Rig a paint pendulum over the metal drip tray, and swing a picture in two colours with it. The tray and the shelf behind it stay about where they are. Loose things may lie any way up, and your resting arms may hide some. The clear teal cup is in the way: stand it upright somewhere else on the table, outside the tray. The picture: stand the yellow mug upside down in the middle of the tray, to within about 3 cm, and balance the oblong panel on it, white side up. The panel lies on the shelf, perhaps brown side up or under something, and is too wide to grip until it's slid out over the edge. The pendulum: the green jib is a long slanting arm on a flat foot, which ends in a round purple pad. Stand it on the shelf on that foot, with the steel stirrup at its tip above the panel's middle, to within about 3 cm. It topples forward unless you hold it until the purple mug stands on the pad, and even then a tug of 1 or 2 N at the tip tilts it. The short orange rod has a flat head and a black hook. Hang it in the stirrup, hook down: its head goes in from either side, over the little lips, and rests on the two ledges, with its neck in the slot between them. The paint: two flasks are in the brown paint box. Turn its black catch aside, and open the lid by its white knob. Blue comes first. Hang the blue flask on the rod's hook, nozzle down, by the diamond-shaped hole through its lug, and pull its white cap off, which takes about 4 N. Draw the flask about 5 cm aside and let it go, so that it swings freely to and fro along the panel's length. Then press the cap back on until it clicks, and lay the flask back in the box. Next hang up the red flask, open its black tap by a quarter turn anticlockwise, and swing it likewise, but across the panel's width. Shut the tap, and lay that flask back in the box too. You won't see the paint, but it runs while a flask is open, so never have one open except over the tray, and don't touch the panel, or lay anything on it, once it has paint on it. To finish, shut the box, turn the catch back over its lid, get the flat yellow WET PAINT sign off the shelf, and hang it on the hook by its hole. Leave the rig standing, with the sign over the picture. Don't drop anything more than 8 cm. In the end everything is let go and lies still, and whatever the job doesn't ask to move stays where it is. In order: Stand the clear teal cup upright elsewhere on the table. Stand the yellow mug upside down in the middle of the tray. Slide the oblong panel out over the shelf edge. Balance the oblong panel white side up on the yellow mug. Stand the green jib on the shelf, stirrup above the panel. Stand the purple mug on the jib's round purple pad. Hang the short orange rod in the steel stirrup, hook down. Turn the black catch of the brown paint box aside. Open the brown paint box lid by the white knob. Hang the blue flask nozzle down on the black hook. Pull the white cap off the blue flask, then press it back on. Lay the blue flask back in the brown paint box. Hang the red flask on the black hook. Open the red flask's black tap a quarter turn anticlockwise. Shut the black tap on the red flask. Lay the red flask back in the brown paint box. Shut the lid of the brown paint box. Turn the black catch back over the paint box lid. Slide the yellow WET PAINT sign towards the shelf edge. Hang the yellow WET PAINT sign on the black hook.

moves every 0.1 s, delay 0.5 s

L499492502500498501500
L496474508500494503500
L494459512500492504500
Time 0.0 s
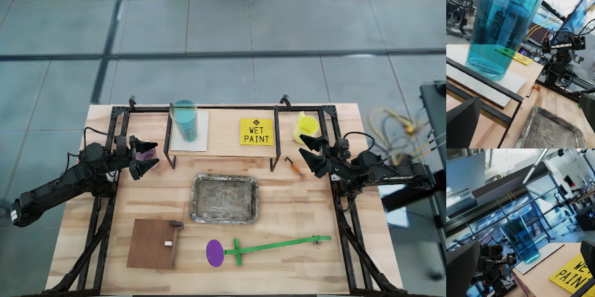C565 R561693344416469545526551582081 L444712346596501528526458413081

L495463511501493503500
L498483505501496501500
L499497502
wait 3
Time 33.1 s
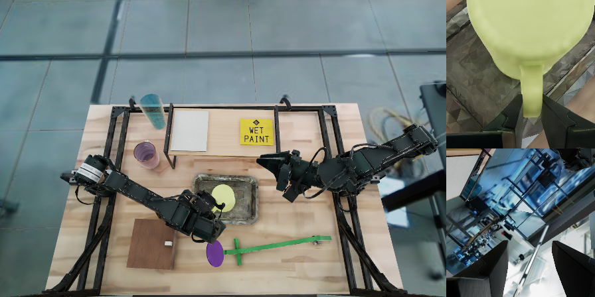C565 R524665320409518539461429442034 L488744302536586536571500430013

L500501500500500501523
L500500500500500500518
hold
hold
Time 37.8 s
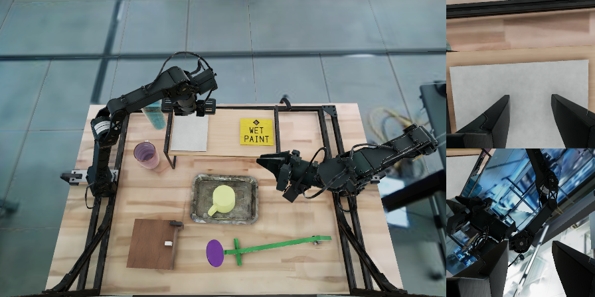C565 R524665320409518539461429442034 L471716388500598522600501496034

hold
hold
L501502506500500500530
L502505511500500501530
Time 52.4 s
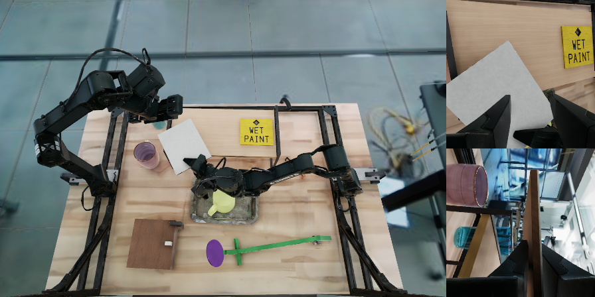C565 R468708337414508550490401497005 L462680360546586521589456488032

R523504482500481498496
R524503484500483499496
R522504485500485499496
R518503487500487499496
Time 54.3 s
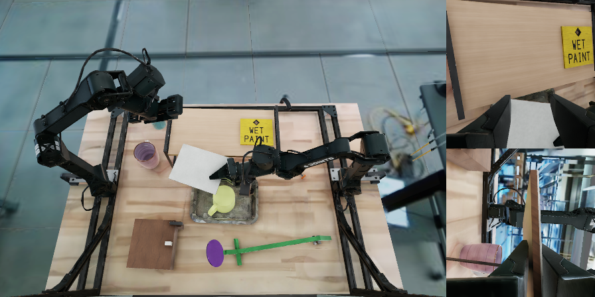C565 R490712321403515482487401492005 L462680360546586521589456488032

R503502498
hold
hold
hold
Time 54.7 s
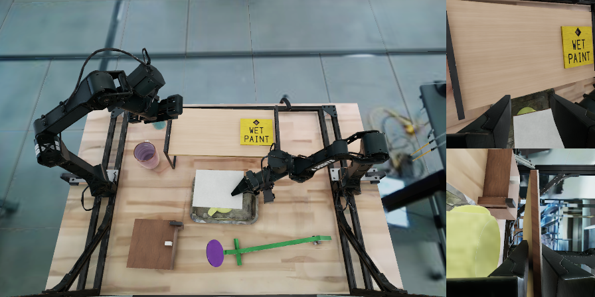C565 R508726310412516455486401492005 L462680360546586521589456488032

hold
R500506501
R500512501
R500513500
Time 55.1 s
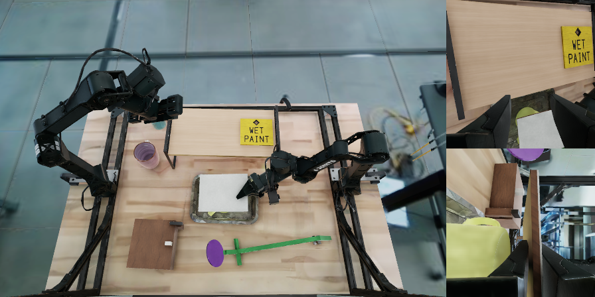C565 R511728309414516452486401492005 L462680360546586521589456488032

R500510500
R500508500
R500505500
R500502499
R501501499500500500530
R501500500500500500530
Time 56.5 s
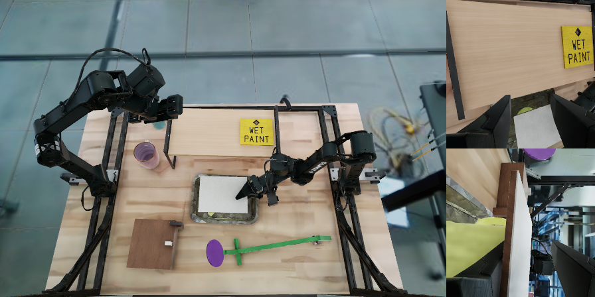C565 R511733309414516452486401492033 L462680360546586521589456488032

R510499505
R509499505
R509498504
R509500503
R507500503
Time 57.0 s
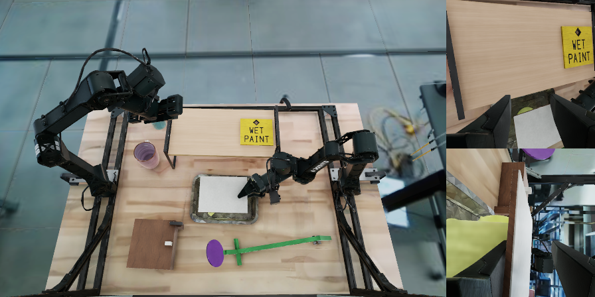C565 R513733310413516452486401493034 L462680360546586521589456488032

R506499503
R506499503
R505499502
R504499502
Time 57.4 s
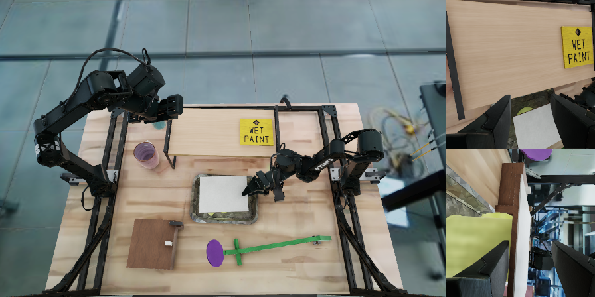C565 R517732312414516452486401493034 L462680360546586521589456488032

R504500502
R504500502
R504499502
R504499502
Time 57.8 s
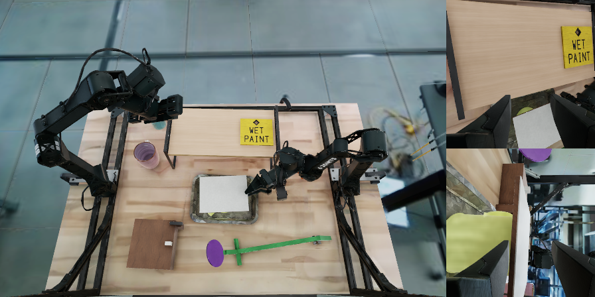C565 R519731314413516452486401493034 L462680360546586521589456488032

R504500501501500500500
R504500501
R504500502
R504500502
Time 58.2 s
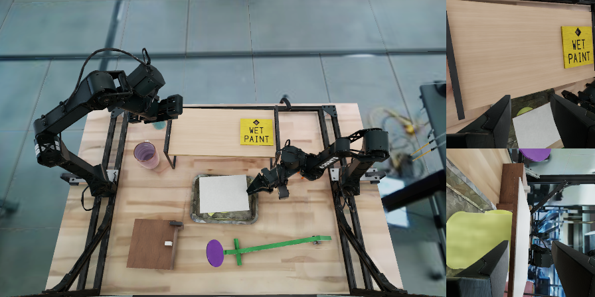C565 R520731314413516452486401493034 L462680360546586521589456488032

R504499502
R504499502
R504500502
R502500501
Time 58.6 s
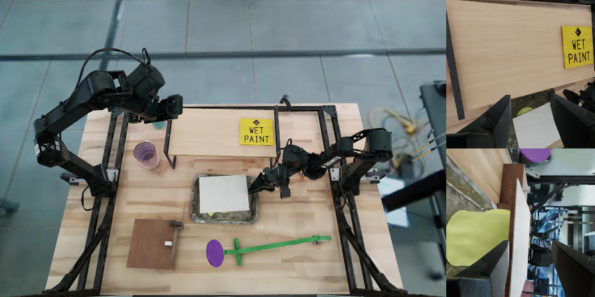C565 R522731315413516453486401492034 L462680360546586521589456488032

hold
hold
hold
L507502499501503500500
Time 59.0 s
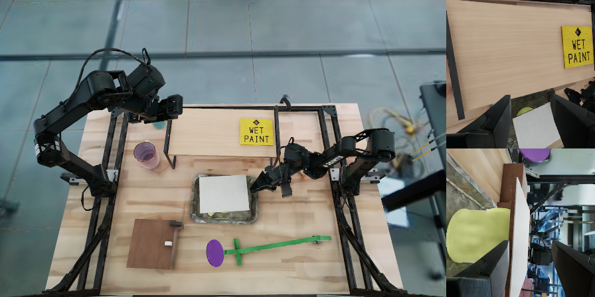C565 R523731316413516453486401492034 L462680360546586521589456488032

L527508493504510500500
L554517482508519501500
L577528465512528501500
L590536446515534500500
L594547423517539499500
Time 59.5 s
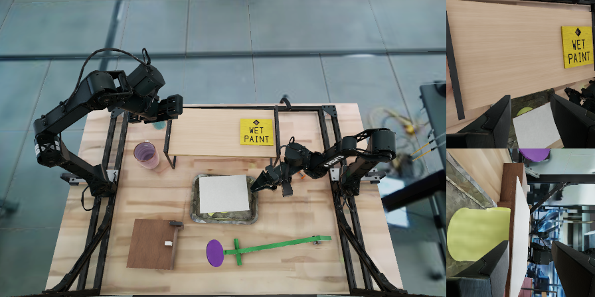C565 R524731316413516453486401492034 L462680360546586521589456488032

L587555405517540498500
L573560392517539498500
L553560389516536497500
L534556397513531496500
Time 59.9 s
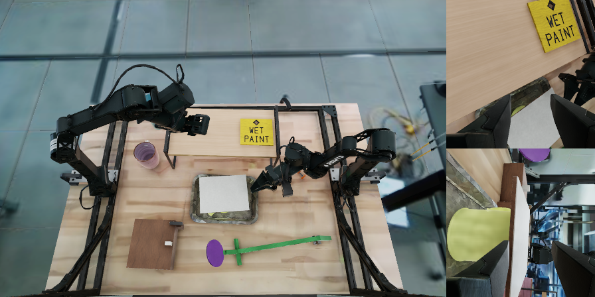C565 R524731316413516453486401492034 L485688349550585517581460457032

L519545419510523496500
L509527451506514498500
L504510480503506499500
L502500497
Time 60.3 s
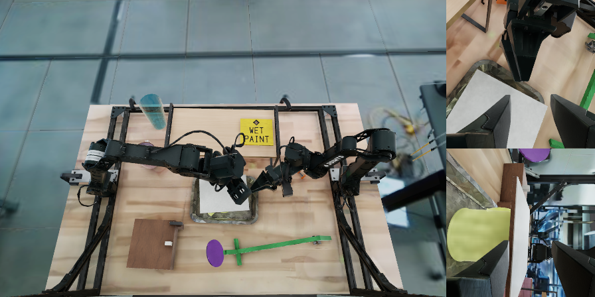C565 R524731316413516453486401492034 L517712311558581506544474414032

hold
hold
hold
hold
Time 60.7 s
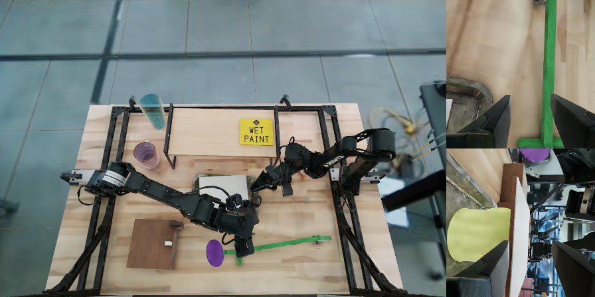C565 R524731316413516453486401492034 L523728282561579498517485403032

L506510492503500497500
L517533474510500493500
L521551459515501489500
L514545464513501490500
L506521483506500495500
L502503498
L501498501
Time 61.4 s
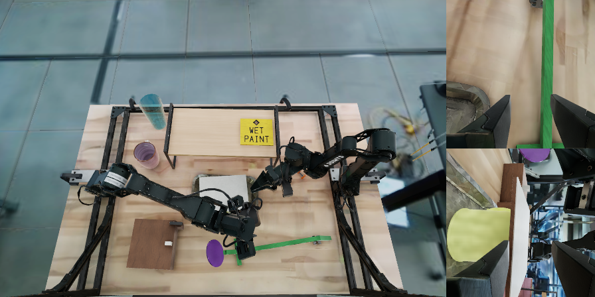C565 R524731316413516453486401492034 L526731280564577500516487402032

hold
hold
hold
hold
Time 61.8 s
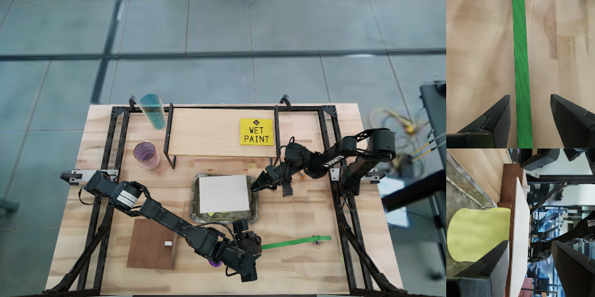C565 R524731316413516453486401492034 L530745269571569510513500401032

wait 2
L504505501
L509507504
L511510505
L510508503
L510508501
L511508501
L511508502
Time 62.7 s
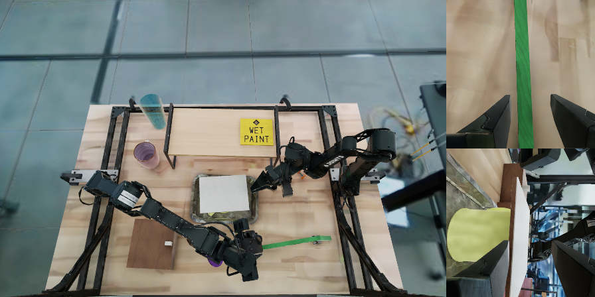C565 R524731316413516453486401492034 L531745270571569510514500401032

L509508502
L506505500
L503502500500499500468
L501501500500499500468
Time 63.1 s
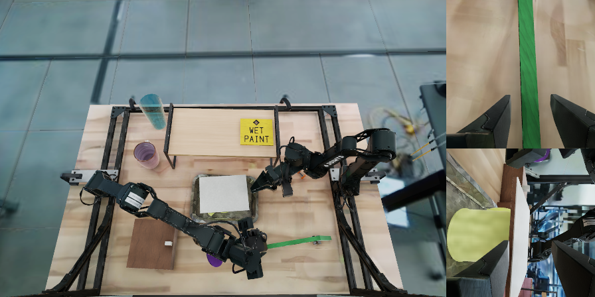C565 R524731316413516453486401492034 L535749271571569510514500401032

L500500500500500500480
L500500500500500500487
L500500501500500500487
L500500500500500500487
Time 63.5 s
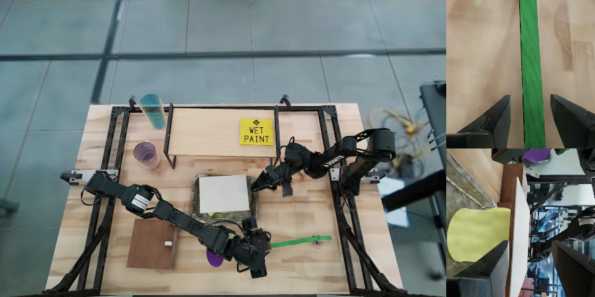C565 R524731316413516453486401492034 L538752271571569510514500401026

L500494500
L500488500
L500484500
L500486500
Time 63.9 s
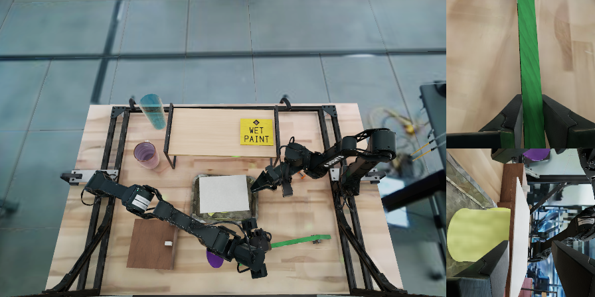C565 R524731316413516453486401492034 L538752271571569510515500401014

L500486500
L500485500
L500482500
L500486500
L500493500
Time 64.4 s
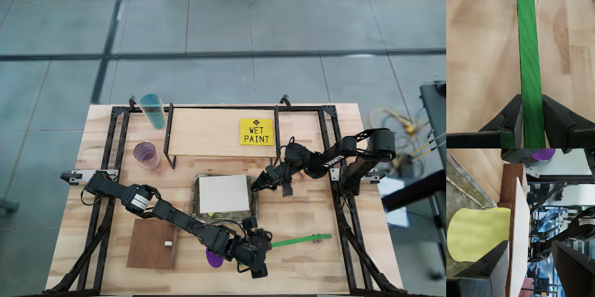C565 R524731316413516453486401492034 L538749271571570510515500401014

L501497500
hold
L501498500
hold
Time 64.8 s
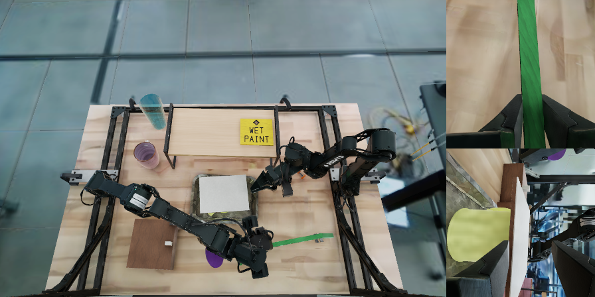C565 R524731316413516453486401492034 L538743271571570510515500401014

hold
hold
hold
hold
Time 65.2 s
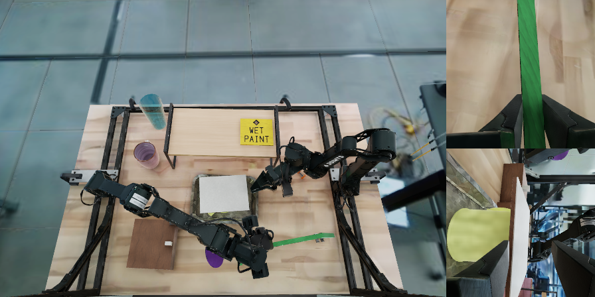C565 R524731316413516453486401492034 L538742271571570510515500401014

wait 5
L495480492500504499490
L480435473498514496490
L464399462496521494490
L464410468496519494490
L481458486498509498490
L496494498
L500504501
hold
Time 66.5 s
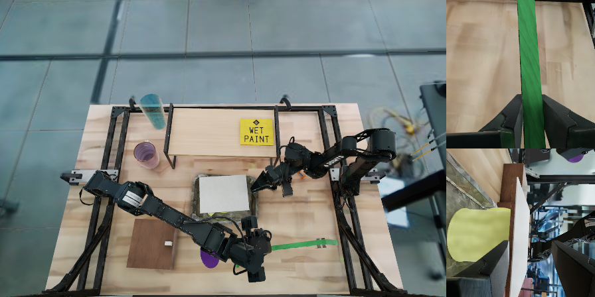C565 R524731316413516453486401492034 L533727265574568501504498400014

hold
hold
hold
R503491481497493500500
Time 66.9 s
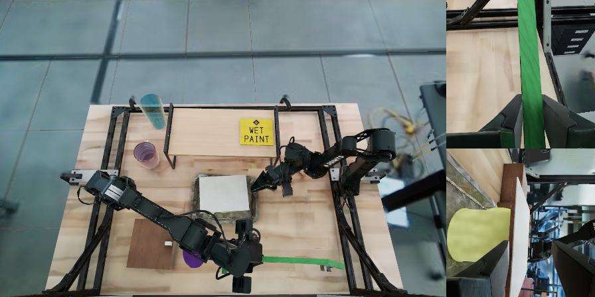C565 R524731316413516453486401492034 L527710259575565490491495401014

R516470440491476500500
R533453411488463499500
R536459425490467498500
R520481465495484498500
R504496493499497499500
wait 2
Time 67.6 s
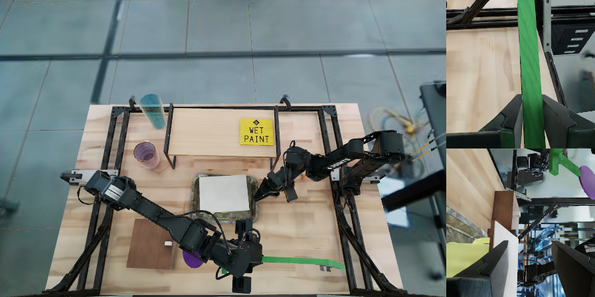C565 R527723301425511435488401497034 L527710259575565490491495401014

hold
hold
R503493486497495498500
R513477457492484491500
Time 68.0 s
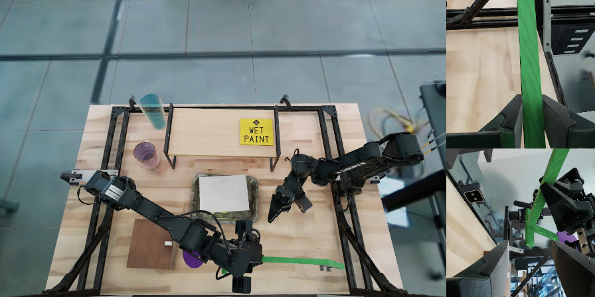C565 R535715287441508420486401501034 L527710259575565490491495401014

R526464435489475485500
R527467444492477486500
R515484473496489493500
R504496494
hold
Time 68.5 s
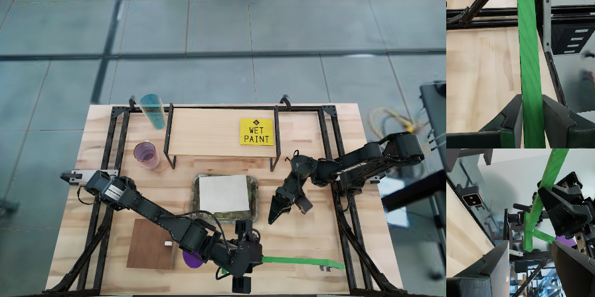C565 R535713283445507417484401503034 L527710259575565490491495401014

hold
hold
hold
R498501496
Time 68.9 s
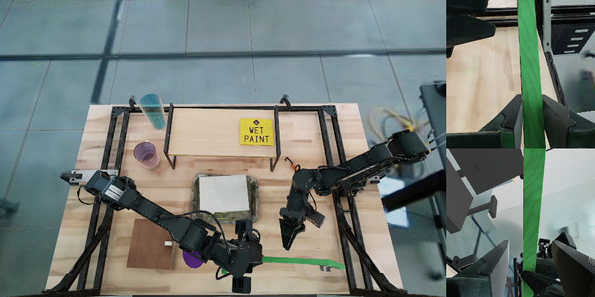C565 R543703266467505406469405506034 L527710259575565490491495401014

R497500493
R496499492
R496499492
R496500493
R496500494
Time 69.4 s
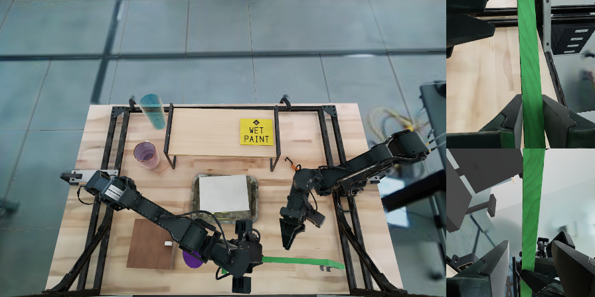C565 R543703265466505406469405507034 L527710259575565490491495401014

R497499495
R498499495
R498500496
R498500496499500500500
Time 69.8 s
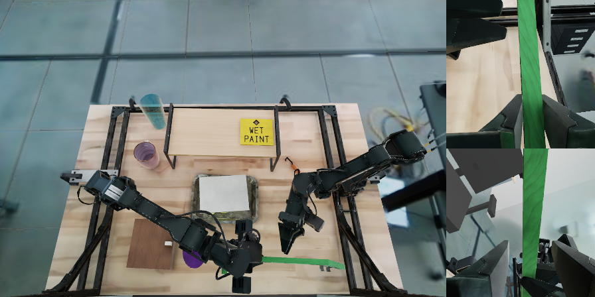C565 R542704262466505406469405506034 L527710259575565490491495401014

R498500496
R498500496
R498500496
R498499496
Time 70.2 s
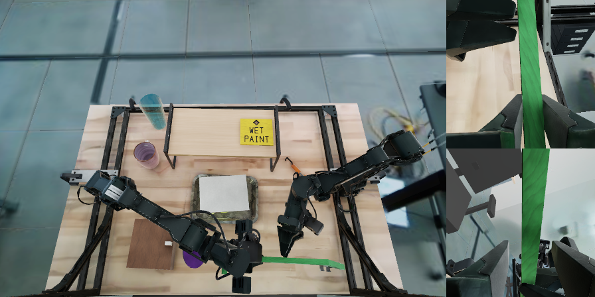C565 R541703260466505406469405506034 L527710259575565490491495401014

R498500496
R498499496
R498500496
R498500496
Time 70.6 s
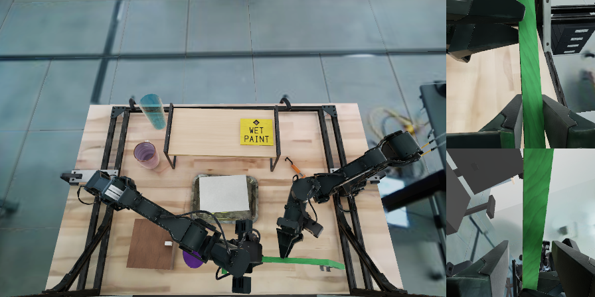C565 R540704259467504406469405507034 L527710259575565490491495401014

R498500497
R498500497
R499500499500500501466
R499500500500500501466
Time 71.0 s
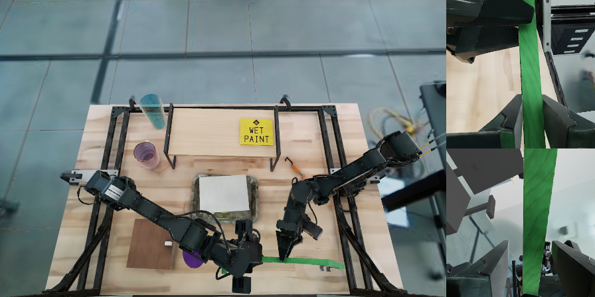C565 R540704257467504406469405507034 L527710259575565490491495401014

R499499500500500500478
R499500500500500500487
R499500500500500500486
R500500500500500500486
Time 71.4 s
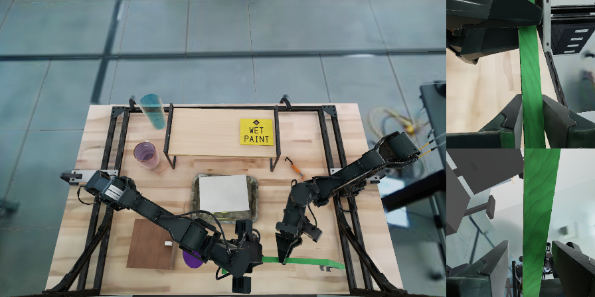C565 R539704256467504406469405507028 L527710259575565490491495401014

hold
hold
hold
hold
